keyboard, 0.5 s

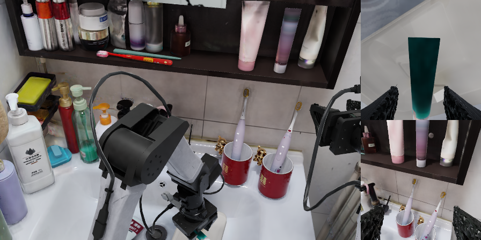R 285 334 506, -22 9 97, 97 -1 22, 72. L 73 780 558, 17 98 5, 75 -16 64, 50. Camera 717, 2 59 81, 100 -3 0

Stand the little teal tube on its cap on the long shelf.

L> x18
